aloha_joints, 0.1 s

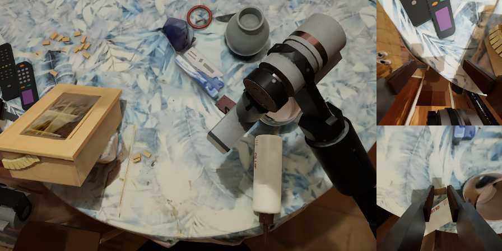R joints 163 -101 -125 -64 40 124 -3, 496 -80 99, 4 6 -100, 77 -63 -1, 19. L joints -126 -90 101 -112 -13 147 -21, 477 468 95, -2 -1 -100, 2 -100 1, 74. Camera 370 -47 743, 18 10 -98, 9 -99 -9
[-2.204, -1.577, 1.760, -1.948, -0.227, 2.574, -0.369, 1.00, 2.849, -1.759, -2.176, -1.124, 0.697, 2.161, -0.044, 0.26]

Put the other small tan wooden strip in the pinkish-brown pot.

[-2.204, -1.577, 1.760, -1.948, -0.227, 2.574, -0.369, 1.00, 2.890, -1.684, -2.153, -1.078, 0.704, 2.196, -0.141, 0.00]
